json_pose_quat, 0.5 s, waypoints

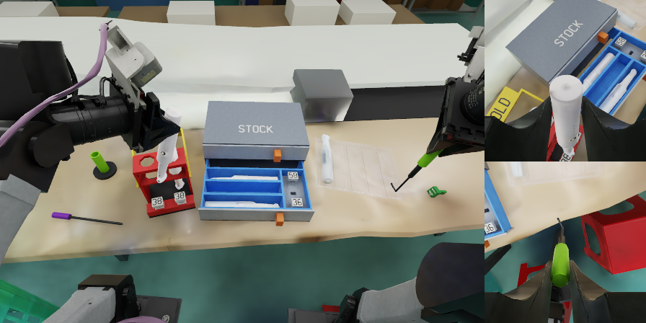R 256 -333 313, 47 -10 -87, -22 -98 0, 17. L 267 143 319, 71 -64 -31, -70 -70 -15, 30. Camera -69 -6 628, 64 3 -77, 7 -100 2
{"right": {"position": [0.256, -0.333, 0.313], "rotation": [0.027, 0.962, -0.106, 0.249], "gripper": 0.017}, "left": {"position": [0.267, 0.143, 0.319], "rotation": [0.166, 0.729, -0.349, 0.565], "gripper": 0.030}}

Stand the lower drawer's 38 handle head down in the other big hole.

{"right": {"rotation": [0.029, 0.962, -0.105, 0.248], "gripper": 0.000}, "left": {"position": [0.263, 0.205, 0.359], "rotation": [0.191, 0.684, -0.241, 0.662], "gripper": 0.000}}
